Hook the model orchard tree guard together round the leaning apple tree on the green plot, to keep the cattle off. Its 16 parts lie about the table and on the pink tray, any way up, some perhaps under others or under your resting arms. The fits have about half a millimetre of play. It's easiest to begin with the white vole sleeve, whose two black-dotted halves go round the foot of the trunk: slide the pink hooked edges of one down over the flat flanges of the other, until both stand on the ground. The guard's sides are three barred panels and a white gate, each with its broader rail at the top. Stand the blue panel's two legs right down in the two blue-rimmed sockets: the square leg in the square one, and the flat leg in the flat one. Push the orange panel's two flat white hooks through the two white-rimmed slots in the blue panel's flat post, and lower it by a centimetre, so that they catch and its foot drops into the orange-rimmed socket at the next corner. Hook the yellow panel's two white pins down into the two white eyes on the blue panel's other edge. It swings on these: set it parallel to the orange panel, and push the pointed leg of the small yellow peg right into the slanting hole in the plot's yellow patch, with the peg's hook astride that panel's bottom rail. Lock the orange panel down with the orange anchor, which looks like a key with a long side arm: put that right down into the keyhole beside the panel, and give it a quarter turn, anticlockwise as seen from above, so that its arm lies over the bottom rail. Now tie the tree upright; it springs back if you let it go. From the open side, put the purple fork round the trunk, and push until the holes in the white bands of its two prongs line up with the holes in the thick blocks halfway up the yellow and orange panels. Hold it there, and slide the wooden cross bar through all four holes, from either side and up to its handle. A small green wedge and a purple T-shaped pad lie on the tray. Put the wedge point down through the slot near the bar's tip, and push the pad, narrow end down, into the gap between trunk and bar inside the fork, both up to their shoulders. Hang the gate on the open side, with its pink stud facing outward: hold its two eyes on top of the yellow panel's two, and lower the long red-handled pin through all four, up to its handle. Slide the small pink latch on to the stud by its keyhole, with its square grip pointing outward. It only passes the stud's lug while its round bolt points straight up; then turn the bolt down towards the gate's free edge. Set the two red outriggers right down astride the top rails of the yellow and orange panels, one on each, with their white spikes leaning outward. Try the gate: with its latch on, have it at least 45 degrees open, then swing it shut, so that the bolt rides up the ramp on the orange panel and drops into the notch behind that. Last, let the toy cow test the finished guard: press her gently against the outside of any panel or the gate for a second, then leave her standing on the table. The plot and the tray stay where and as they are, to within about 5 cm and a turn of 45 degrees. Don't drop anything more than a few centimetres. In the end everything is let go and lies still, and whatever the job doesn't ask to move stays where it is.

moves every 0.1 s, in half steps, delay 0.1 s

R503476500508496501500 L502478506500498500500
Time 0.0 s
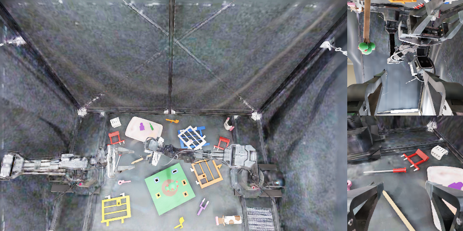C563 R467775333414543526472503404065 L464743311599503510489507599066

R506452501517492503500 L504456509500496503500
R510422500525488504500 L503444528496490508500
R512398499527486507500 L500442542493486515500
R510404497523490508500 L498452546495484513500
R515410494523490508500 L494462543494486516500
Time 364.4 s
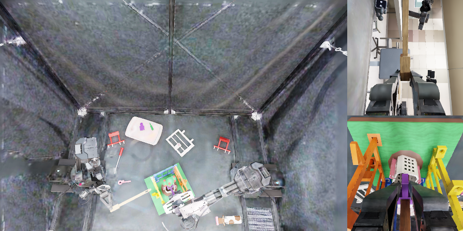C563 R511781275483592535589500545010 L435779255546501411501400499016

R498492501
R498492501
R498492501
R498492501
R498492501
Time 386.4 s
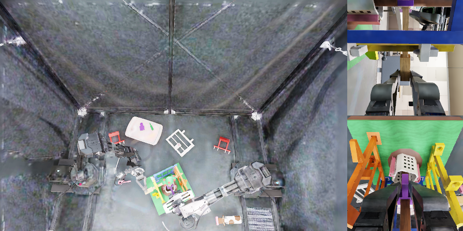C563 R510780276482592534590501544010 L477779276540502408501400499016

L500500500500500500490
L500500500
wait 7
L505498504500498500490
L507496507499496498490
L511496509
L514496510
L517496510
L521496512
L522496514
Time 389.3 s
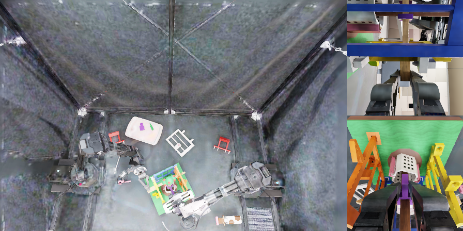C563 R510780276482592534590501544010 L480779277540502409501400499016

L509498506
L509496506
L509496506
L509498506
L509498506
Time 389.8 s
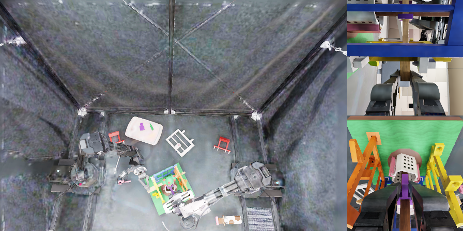C563 R510780276482592534590501544010 L480779277540502409501400499016

L509496506
L509496506
L509498506
L509498506
L509498506
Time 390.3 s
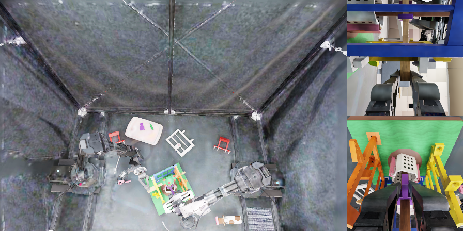C563 R510780276482592534590501544010 L480779277540502409501400499016

L509496506
L509498506
R499500498500500500524 L509498506500498500524
R499500498500500500524 L509496506500498497524
R500500497500500500518 L506498505500498497518
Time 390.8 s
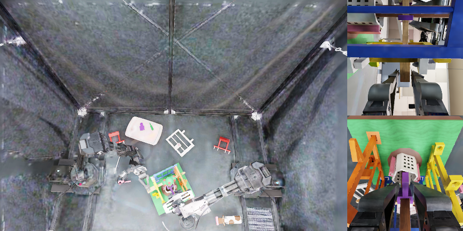C563 R510779276482592535590501545022 L480779277541502409501400499029

hold
hold
hold
hold
hold
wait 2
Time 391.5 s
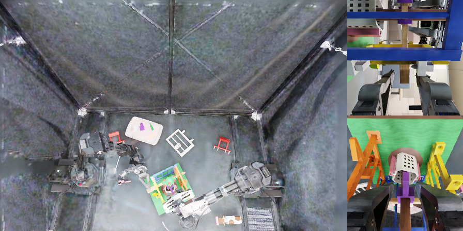C563 R510779276482592535590501544032 L481779278542502409501400498039

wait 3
L487502524
L477502546
L469488567504502499500
L464476570509506499500
L470470554509506499500
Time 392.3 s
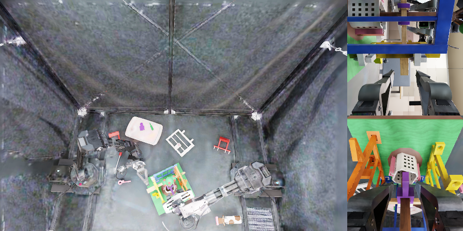C563 R510779276482592535590501544032 L476777287540503409500400497039

R504476492 L474468539520512493500
R510454483 L477468526529518489500
R511430477 L481474521533520488500
R511414470 L485480520531516492500
R507408473499496506500 L488484518530512493500
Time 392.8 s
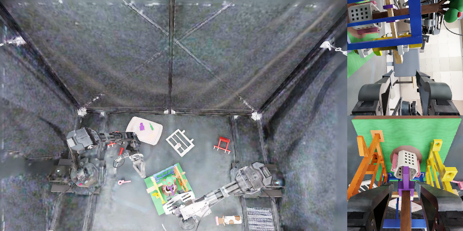C563 R511771274484592536590500543032 L472772294530517406492403479039

R504406482500496510500 L490486520530510493500
R499404491500496514500 L492488520530510493500
R496402498500496514500 L495488523530508493500
R496428498501496512500 L497490517521506495500
R497428502502498513500 L498488518519504496500
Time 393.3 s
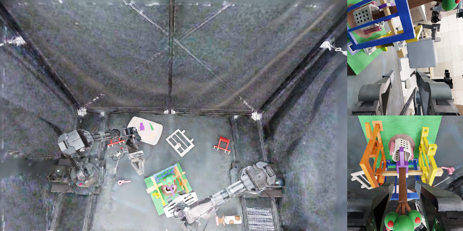C563 R511755272478591536590505543032 L470770297524533409485408463039

R496420505504498517500 L497488520524506495500
R494406509504496519500 L497486524529506492500
R496428505502496516500 L498490518521504495500
R495430513500500514500 L498490521521504495500
R492426523499502516500 L497488524525504494500
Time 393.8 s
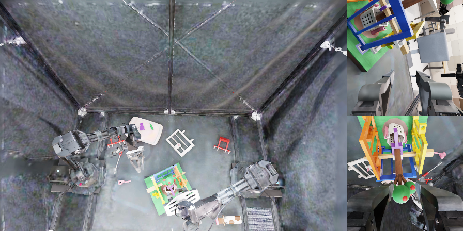C563 R509742274469587538589513544032 L469769301521546413479416450039

R490416534498504518500 L497484527529506492500
R495436531500502514500 L500488520521502495500
R485458545494504509500 L499488523523504494500
R474472560489506505500 L497486527526506491500
R465476579486510505500 L497484530530506491500
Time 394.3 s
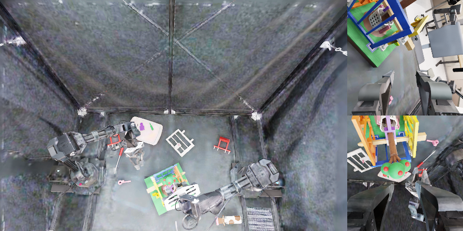C563 R505730281463586536589522541032 L467767306518560422473427437039

R464496580484512502500 L498482531530506491500
R462516571484510499500 L497482534532508490500
R463524568483508497500 L497480534531508488500
R474518546489504498500 L499484523521506492500
R475520547489504498500 L499484523521506492500
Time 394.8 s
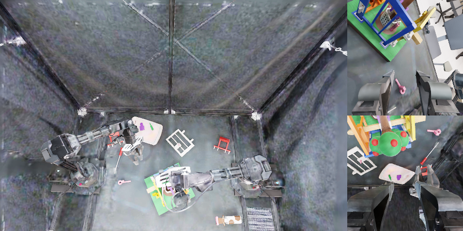C563 R498732298466590529592525530032 L466765312518573434466442426039

R473528551490502500500 L497482527526508491500
R467534563488504501500 L498478531529510489500
R477524553493506500500 L499482523523506491500
R479526550494504499500 L499482523523506491500
R476530549497502500500 L499480526526510491500
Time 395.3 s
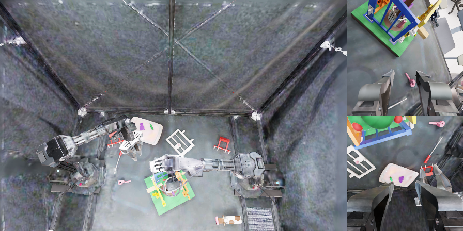C563 R493738309468592524593526526032 L464762317518582445460455420039

R471538563497504500500 L498476531530512491500
R480526551 L501480522521508492500
R483526552501504502500 L501478522521508492500
R480530554 L500476527526510491500
R478542562503502500500 L498472531530512491500
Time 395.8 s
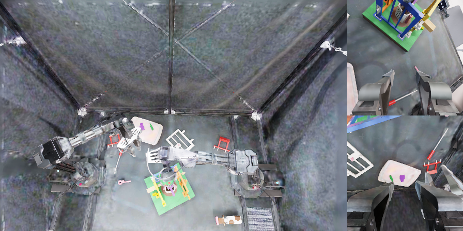C563 R488744319468592524593527523032 L463759322518588456454468417039

R487536551 L499478523523508494500
R489540550506502498500 L497476524523508494500
R488546553508500497500 L495472528526512491500
R487556561509500496500 L496468532530512491500
R493540549508500497500 L500474524524510493500
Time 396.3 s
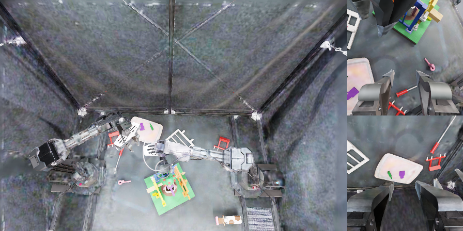C563 R484753332468591528594526523032 L461755329519594472447486416039

R494542551509500496500 L499474526523510494500
R493548552511498495500 L497468530527512493500
R493558559514498495500 L493464535530512493500
R497542547509498496500 L497470524523508494500
R498544548511498495500 L497470524524510495500
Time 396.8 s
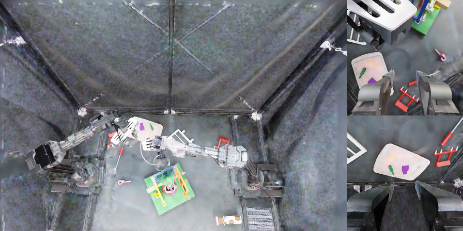C563 R482763343470589535594522525032 L459750334520597486442500419039

R497550551515494494500 L495466531528512495500
R498560558517494493500 L493458535533512494500
R500542544513496493500 L497468527524508495500
R502544548513494493500 L496466525524510495500
R500550552514492492500 L492460530527512496500
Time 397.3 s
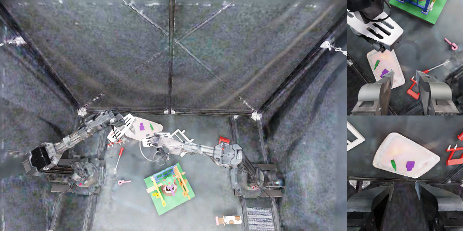C563 R481773353472586542594516530032 L457745340521598500437513424039

R501560560516490491500 L490452534531512495500
R505544545513494493500 L494462526525508497500
R504544544511492495500 L500476514515506497500
R503554545511490492500 L506488508508504497500
R502560548513490491500 L506490505506504498500
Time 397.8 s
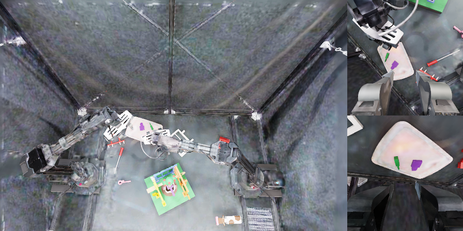C563 R480783362473584548593509536032 L454740344522597510434523428039

R506546540510492493500 L506490505506504498500
R504538534507494495500 L506492505506504498500
R501534526505494497500 L505492504505504497500
R501534526504496495500 L505492504505504497500
R502528523504496495500 L508492504505502497500
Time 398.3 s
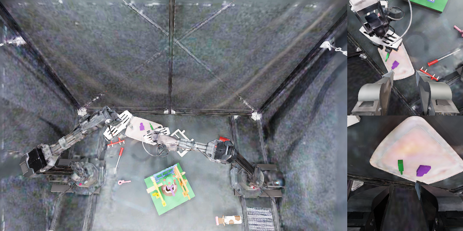C563 R480793369474582551591504541032 L455739344522597511434523429039

R501518522 L506494505
R497506517 L505494504
R497502517506498501500 L505494504
R496504515 L505494504
R498502514503496500500 L505494504
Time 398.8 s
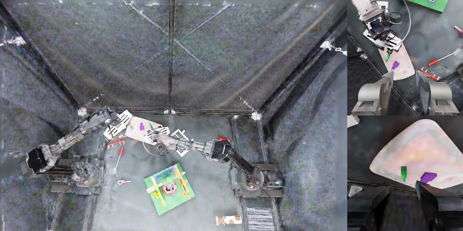C563 R480799372475582552591501542032 L455739344523597511434524429039

R499502516 L505494504
R499496516 L505494504
R498494511 L505494504
R499490506 L504494502
R498488504 L501496502
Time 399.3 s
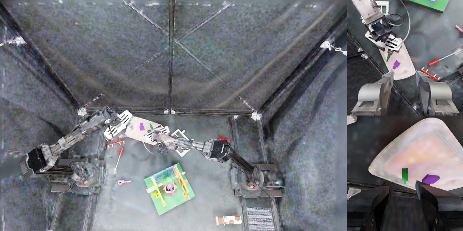C563 R480801373475582551590501543032 L455739344523597512434525430039

R498488504 L503496500
R498488504 L504496502
R498488504
R501490504
R501490504
R501490504
R501490504
R501490504
R501490504
R500490503
R500490503
R500490503
R500490500
R500492500
R500492500
R500492500
R500492500
R500492500
R500492500
R500492500
R500492500
R500494500
